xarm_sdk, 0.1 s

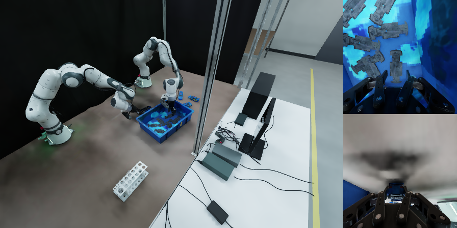R 320 103 23, 15 68 -71, -97 23 2, 49. L 575 252 33, -1 1 -100, -93 36 1, 62. Camera 1220 -664 1020, -43 61 -67, 82 58 0
right.set_servo_cartesian([320.1, 102.9, 22.7, 178.7, 44.4, -104.4])
right.set_gripper_position(476)
left.set_servo_cartesian([575.3, 252.4, 32.7, 179.4, 0.4, -110.8])
left.set_gripper_position(594)

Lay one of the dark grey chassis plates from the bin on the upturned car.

right.set_servo_cartesian([320.0, 102.9, 22.7, 178.7, 44.4, -104.4])
right.set_gripper_position(88)
left.set_servo_cartesian([581.8, 248.7, 25.6, 179.5, 0.0, -111.6])
left.set_gripper_position(598)
